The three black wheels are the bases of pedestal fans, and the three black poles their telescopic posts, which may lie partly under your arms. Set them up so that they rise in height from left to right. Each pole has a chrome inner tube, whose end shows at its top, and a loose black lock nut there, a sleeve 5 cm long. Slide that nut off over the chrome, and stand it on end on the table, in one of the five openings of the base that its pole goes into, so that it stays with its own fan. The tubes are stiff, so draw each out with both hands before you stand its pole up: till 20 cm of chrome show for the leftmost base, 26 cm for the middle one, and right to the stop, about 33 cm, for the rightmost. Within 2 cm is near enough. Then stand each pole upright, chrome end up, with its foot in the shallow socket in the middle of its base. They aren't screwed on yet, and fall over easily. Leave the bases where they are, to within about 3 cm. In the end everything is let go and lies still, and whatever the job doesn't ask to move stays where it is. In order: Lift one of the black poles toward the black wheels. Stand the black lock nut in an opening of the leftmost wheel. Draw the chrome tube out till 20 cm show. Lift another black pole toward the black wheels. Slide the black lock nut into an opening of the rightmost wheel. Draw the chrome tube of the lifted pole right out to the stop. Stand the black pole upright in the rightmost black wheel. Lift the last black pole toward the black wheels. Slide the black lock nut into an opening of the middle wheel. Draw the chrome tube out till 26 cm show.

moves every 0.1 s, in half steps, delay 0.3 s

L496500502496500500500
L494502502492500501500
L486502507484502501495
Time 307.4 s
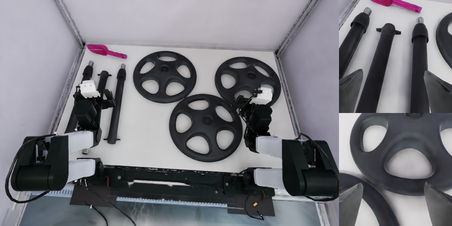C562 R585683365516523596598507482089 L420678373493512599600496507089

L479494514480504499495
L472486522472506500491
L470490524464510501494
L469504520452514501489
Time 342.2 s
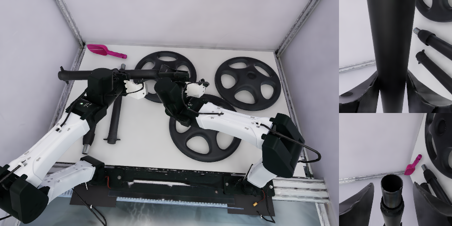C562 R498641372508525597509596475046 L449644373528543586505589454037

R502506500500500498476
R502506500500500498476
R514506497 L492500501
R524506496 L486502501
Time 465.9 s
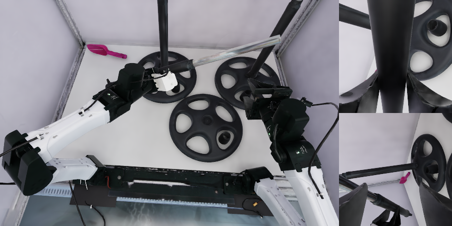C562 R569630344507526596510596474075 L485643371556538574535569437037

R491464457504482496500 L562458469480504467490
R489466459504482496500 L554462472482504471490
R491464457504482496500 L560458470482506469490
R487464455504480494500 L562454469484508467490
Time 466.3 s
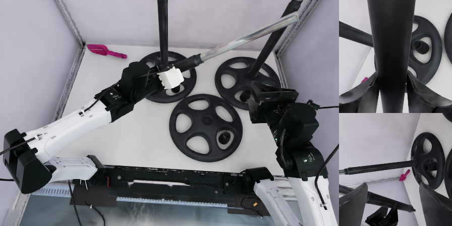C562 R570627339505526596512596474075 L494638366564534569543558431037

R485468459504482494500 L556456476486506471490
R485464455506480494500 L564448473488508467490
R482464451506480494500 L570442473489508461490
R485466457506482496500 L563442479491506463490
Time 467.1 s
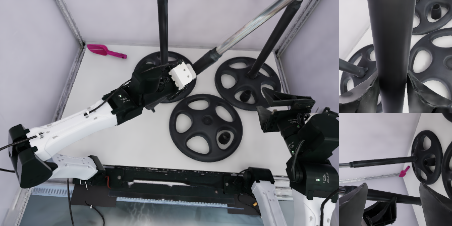C562 R573621329503525597515596475075 L512631354579524557548533419037

R454466451506466494500 L575434481497510452490
R457470459506468494500 L563442487497508460490
R459472463508470493500 L567448483499510458490
R440478472506458496500 L563454485499510460490
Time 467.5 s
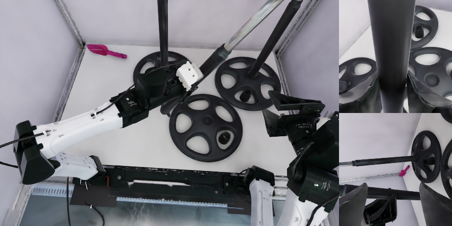C562 R575618324503525597515596475075 L522627350585513552549521415037

R444480476506460498500 L559458490499508460490
R449482482506464500500 L555468490499508464490
R447484486508466499500 L548476493500506470490
R449484490510468499500 L538482495500506474490
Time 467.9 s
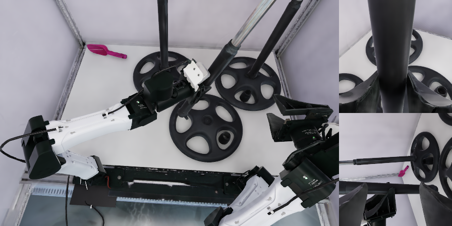C562 R577616320506525597517595474075 L532624347589499547546511412037

R457482491510474497500 L532488496500504478490
R468478494510480497500 L522492498499502484490
R474478496510484497500 L518496499499502486490
R478480498510486499500 L518502501499502490490
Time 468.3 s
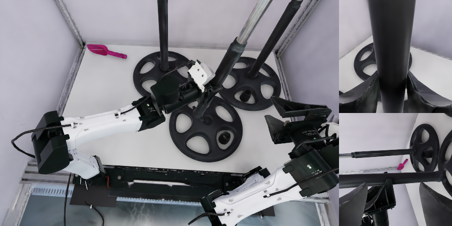C562 R573616319498526597518595475075 L539621345590488543544504410037

R484486499508490501500 L520506503499502490490
R490490499506492502500 L522512500499502492490
R494492500 L518512501500500494490
R498496500 L512510501
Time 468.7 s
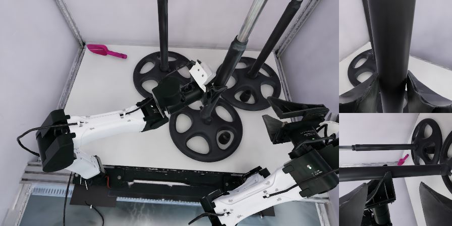C562 R571614318493523597521595479075 L542620344589482541542501409037

L506508504
L502508506
L503512508
L503514508
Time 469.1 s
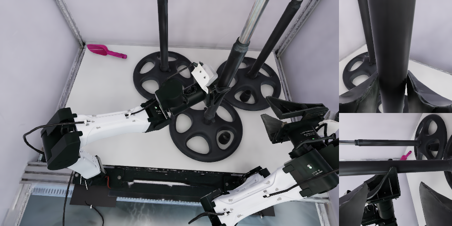C562 R569613318490521597521596481075 L544620343589479540541500409037

L503516508
L501514508
L500508506
L498502504
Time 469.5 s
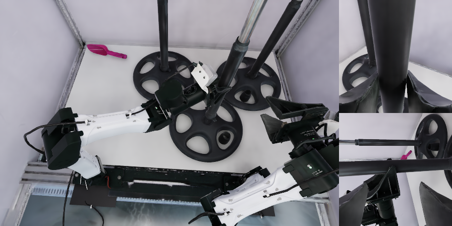C562 R569613318490521597521596481075 L544620343589479540541499409037

L498498504
L498496502
L498496502
hold
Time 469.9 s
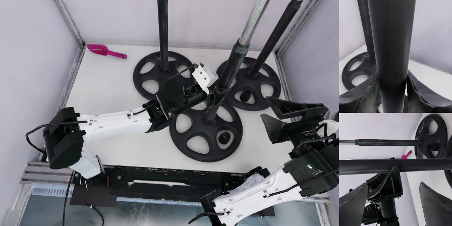C562 R569613318490521597521596481075 L544622344589480540541499409037

hold
hold
hold
hold
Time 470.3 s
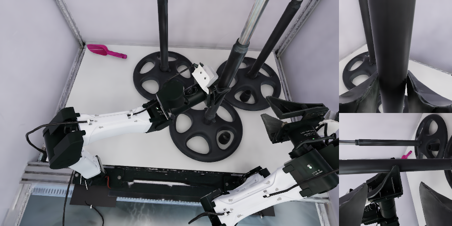C562 R569613318490521597521596481075 L544622344589480541542499409037

L498504498
L496512498502500498490
L496520498
L496524498
L496522498
L498516498
L498516500
L500518500
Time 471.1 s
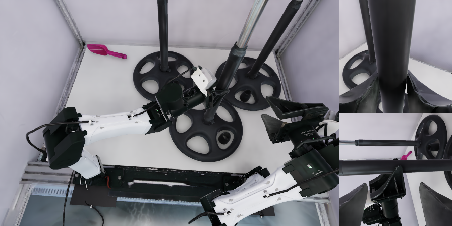C562 R570613318491521597521596481075 L543625344589480541542499409037

L500520500
L502516500
L502512502
L500508502
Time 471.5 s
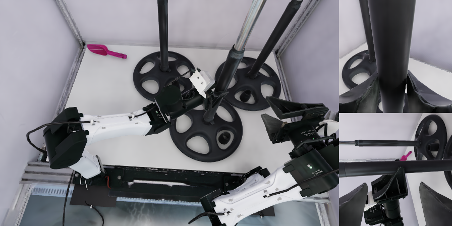C562 R570613318491521597521596481075 L543626343589479541541499409037

L500506500
L500506500
L500506500
L500508500
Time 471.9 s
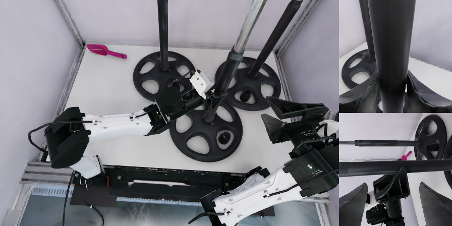C562 R570613318491521597521596481075 L543627343589479541542499409037

L500506500
L500504500
hold
hold
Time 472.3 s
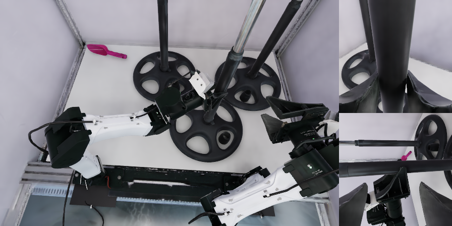C562 R570613318491521597521596481075 L543628343589478541542499409037

hold
L502506500
L502510500500500498490
L502514500
L502516500
L500516500
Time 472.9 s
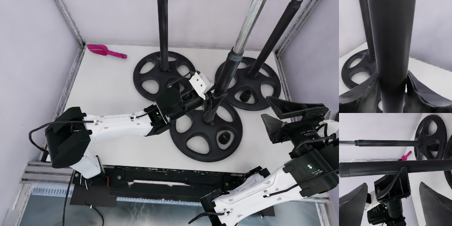C562 R570613318491521597521596481075 L543628343589478541542499409037

L500512500
L500512500
L500508500
L500504500
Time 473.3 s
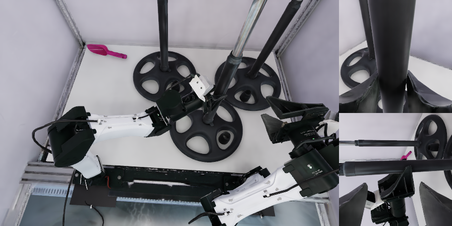C562 R570613318491521597521596481075 L543632343589479541542499409037

hold
hold
hold
hold
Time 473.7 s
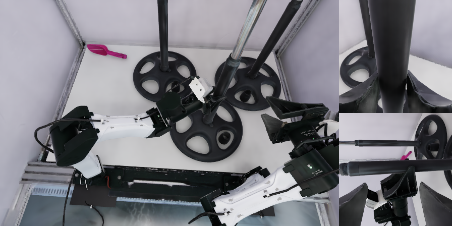C562 R570613318491521597521596481075 L544633344589479541542499409037

hold
hold
hold
L500504500
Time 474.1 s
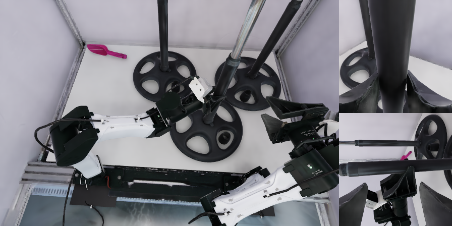C562 R570613318491521597521596481075 L543633343589478541542499409037

L500508500
L500510500
L500512500
L500510500
L500506500
L500502500500500500536
L500502500500500500536
L500504500500500500534
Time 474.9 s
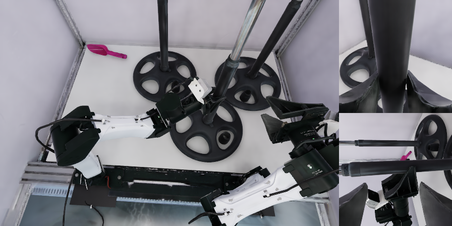C562 R570613318491521597521596481075 L543634343589478541542499409037

L504528502495500510500
L506542504493500517500
L506544504493500519500
L506544504493500517500
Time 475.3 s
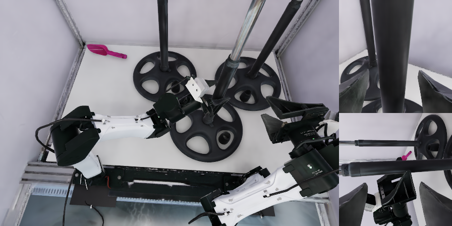C562 R570613318491521597521596481075 L543628343587469540541500409071

L500542500493500517500
L494536496493500515500
L475528488495500510500
L459522481497500508500
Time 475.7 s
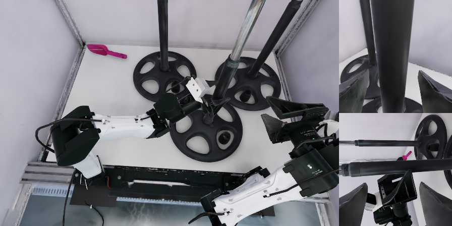C562 R570613318491521597521596481075 L543630343587472540541499409071

L436510469
L425498463
L436498469
L444502472
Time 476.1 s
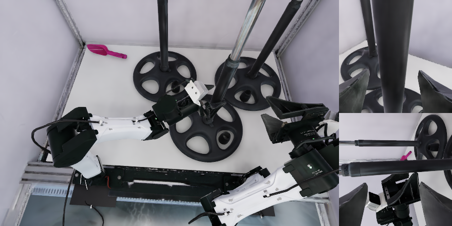C562 R570613318491521597521596481075 L539634341588477541542499409071

L454512479
L458522479496500506500
L463518483496500506500
L475516488498500506500
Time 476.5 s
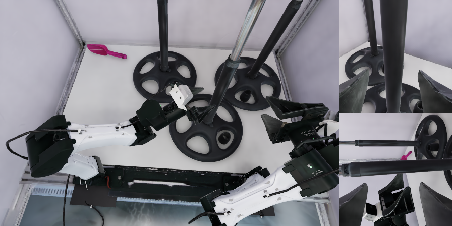C562 R570613318491521597521596481075 L529631337588474540541499409071

L479518489498500506500
L481522491496500506500
L481524491497500508500
L479520491496500506500
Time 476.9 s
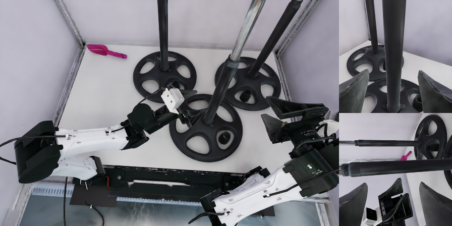C562 R570613318491521597521596481075 L524631334588474540541499409071

L479516489498500506500
L479520489498500506500
L485520493496500506500
L492520497496500506500
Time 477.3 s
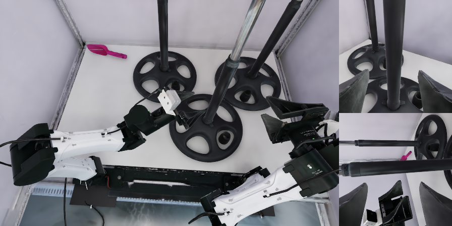C562 R570613318491521597521596481075 L522631333588474540541499409071

L496522498497500508500
L498522498497500508500
L498522498496500506500
L498518498
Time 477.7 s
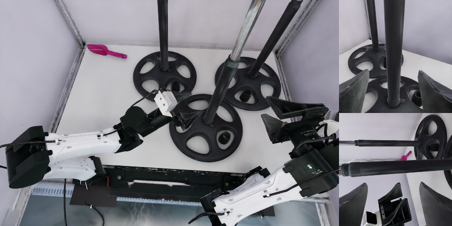C562 R570613318491521597521596481075 L520631332588474540541499409071

L498512500
L500504500
hold
hold
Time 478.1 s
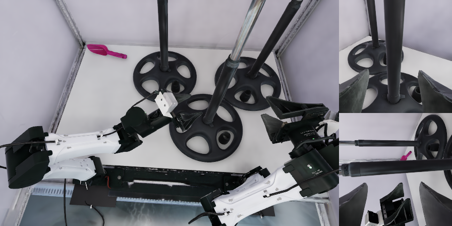C562 R570613318491521597521596481075 L520634332589477541541499409071

hold
hold
hold
hold
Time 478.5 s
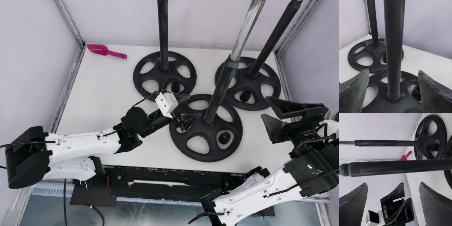C562 R570613318491521597521596481075 L520634332589478541541499409071

hold
hold
hold
hold
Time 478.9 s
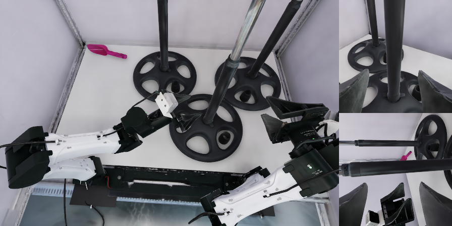C562 R570613318491521597521596481075 L520634332589478541542499409071

hold
hold
hold
hold
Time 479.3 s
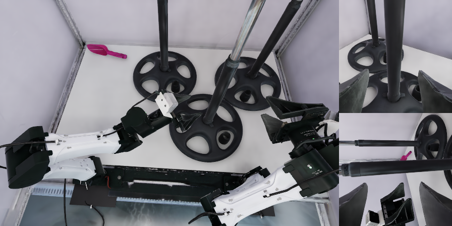C562 R570613318491521597521596481075 L520634332589478541542499409071

hold
hold
hold
hold
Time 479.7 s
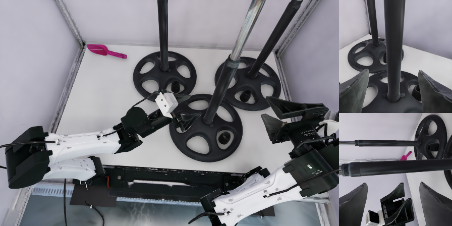C562 R570613318491521597521596481075 L520634332589478541542499409071

done
